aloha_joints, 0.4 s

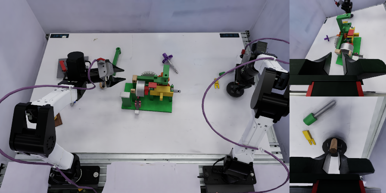R joints -17 119 86 -42 -6 -7, 403 -417 32, 27 3 -96, -16 -98 -8, 22. L joints -8 89 50 16 65 41, 371 114 193, 27 -95 -17, -92 -20 -32, 35. Camera -155 3 955, 48 2 -88, 0 -100 -2
[-0.133, 1.561, 0.871, 0.281, 1.129, 0.723, 0.41, -0.304, 2.071, 1.495, -0.729, -0.112, -0.115, 0.26]

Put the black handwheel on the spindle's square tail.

[-0.133, 1.561, 0.871, 0.281, 1.129, 0.723, 0.42, -0.284, 1.973, 1.429, -0.529, -0.390, 0.195, 0.00]
